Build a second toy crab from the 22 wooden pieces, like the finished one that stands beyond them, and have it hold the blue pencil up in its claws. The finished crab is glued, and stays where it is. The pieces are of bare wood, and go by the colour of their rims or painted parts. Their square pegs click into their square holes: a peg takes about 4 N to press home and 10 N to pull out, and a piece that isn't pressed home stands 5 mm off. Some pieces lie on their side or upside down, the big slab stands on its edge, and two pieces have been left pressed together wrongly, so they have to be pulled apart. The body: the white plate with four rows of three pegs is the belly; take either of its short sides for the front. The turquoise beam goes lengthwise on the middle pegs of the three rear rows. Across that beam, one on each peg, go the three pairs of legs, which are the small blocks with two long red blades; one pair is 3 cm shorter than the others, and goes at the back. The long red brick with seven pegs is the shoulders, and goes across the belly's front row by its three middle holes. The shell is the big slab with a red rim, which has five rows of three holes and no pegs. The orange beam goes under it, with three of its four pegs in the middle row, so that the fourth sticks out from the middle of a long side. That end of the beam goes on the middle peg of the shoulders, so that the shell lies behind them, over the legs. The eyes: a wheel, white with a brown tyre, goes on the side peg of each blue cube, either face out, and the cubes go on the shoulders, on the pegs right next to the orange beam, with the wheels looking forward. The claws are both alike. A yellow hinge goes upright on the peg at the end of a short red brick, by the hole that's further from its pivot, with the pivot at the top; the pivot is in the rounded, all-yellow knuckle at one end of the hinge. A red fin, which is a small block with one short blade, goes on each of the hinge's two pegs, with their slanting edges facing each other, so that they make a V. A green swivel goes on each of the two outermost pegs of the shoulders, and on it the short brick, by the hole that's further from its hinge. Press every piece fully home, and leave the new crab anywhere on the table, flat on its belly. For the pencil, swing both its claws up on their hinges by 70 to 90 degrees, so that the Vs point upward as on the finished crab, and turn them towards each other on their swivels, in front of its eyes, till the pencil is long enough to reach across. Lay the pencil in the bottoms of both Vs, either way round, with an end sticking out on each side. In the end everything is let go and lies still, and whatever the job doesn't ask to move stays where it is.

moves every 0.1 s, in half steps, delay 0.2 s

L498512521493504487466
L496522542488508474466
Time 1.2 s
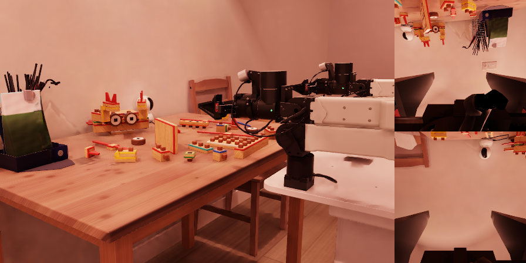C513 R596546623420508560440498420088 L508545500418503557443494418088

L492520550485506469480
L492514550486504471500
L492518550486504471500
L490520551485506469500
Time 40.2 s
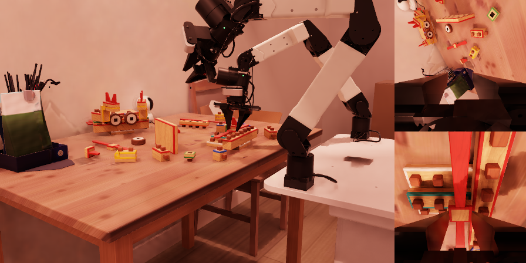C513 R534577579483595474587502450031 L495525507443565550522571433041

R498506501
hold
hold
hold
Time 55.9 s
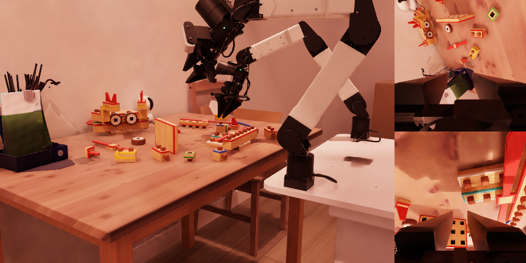C513 R525569597463584459573499432020 L495525507443565550522571433041

R499488451494480512500
R497494465493486510500
R496496474494488509500
R493496480494490509500
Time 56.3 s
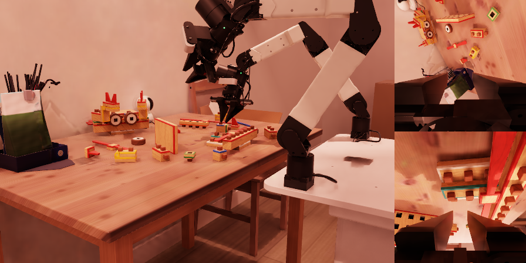C513 R527572587468582453582500443020 L495525507443565550522571433041

R494496482494492509500
R494496485493494507500
R493494483493494507500
R493494483495494506500
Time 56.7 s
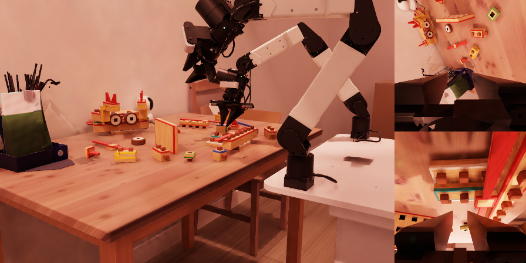C513 R527575585468581451584500446020 L495525507443565550522571433041

R494494482496492508500
R493490487496494508500
R493486493495496506500
R493482493495498506500
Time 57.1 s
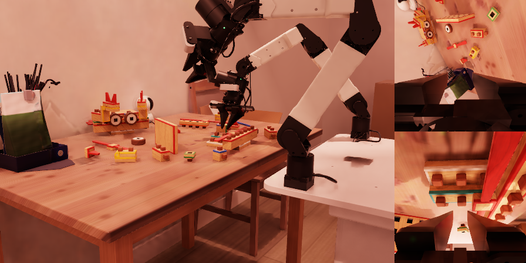C513 R527577584469581450585501448020 L495525507443565550522571433041

R493482493495498506500
R494480495495498506500
R493480493495496506500
R495484496496498505500
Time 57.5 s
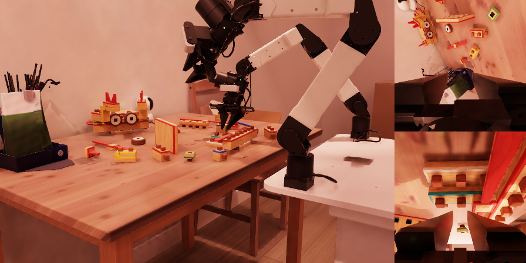C513 R527577583469581450585500448020 L495525507443565550522571433041

R497488500
R498494501
R498496501
hold
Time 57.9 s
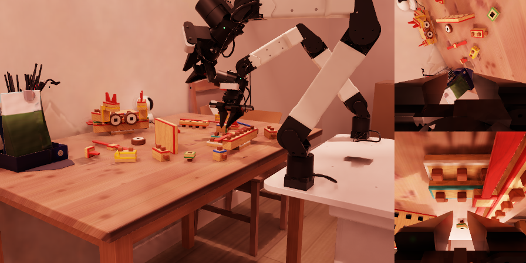C513 R527575583468579448586501449020 L495525507443565550522571433041

hold
R497490530502512499534
R493484559503524498534
R496488552503520498521
R494496554505522496500
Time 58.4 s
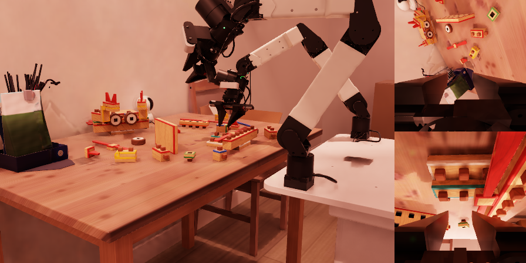C513 R526574586466579449584501446041 L495525507443565550522571433041

R493498562505528494500
R492498567506530495500
R492498570505530496500
R491498573505532496500
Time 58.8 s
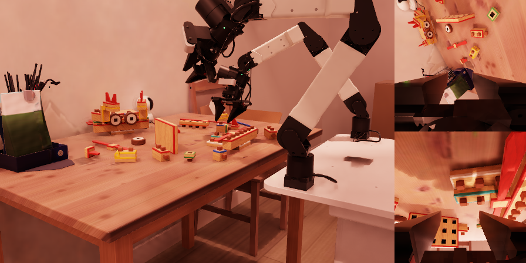C513 R526572596460581457575501434053 L495525507443565550522571433041

R494500566505530496500
R492500567503530498500
R491500573503532498500
R492500567503530498500
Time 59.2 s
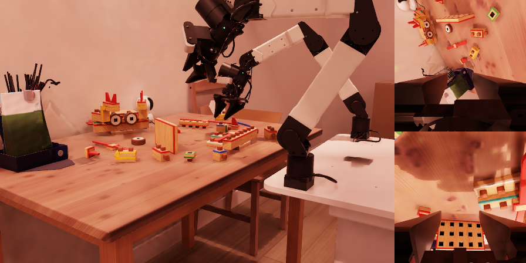C513 R525572608455582466562501421053 L495525507443565550522571433041

R492504567503532498500
R493508572502534496500
R494510566503530498500
R495510568503530498500
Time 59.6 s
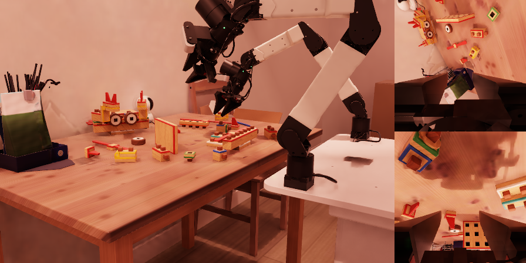C513 R524570620449583476546502411053 L495525507443565550522571433041

R491510573502534499500
R494510566502530499500
R494512566502532499500
R490512571500534500500
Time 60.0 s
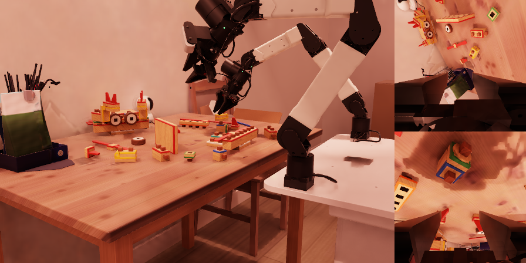C513 R523571634446583488526503403053 L495525507443565550522571433041

R494512566502530499500
R495512568501532502500
R493512572501534502500
R494512566501530502500
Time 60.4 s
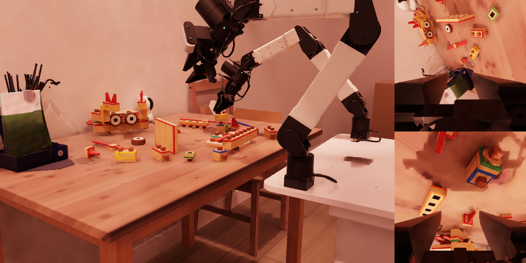C513 R522572644444583498508503400053 L495525507443565550522571433041

R495514568501532502500
R491516573500534503500
R494514564501530502500
R497516561501530502500
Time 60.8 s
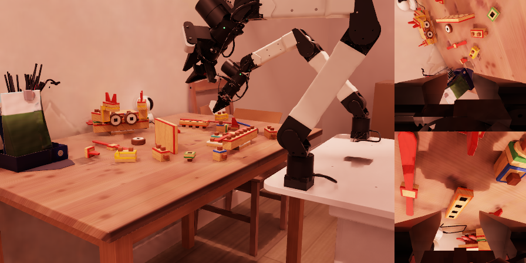C513 R520573656442581508489503401053 L495525507443565550522571433041

R493516559502528503500
R496516560502528503500
R498514546501522502500
R494514536501518502500
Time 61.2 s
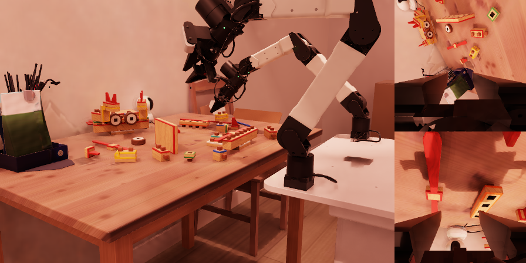C513 R520575665443580517475502403053 L495525507443565550522571433041

R492518530501514502500
R496520528501512502500
R498516524501512502500
R498514524503510500500
